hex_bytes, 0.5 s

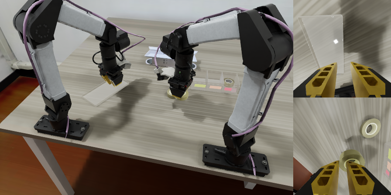R 121 511 592, 0 100 1, 52 0 86, 15. L -156 544 711, 0 100 0, 77 0 -64, 29. Camera 608, -1 66 75, 100 1 0

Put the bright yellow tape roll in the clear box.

79FAF07AB8087F06C3FFD800800800800800800AF1
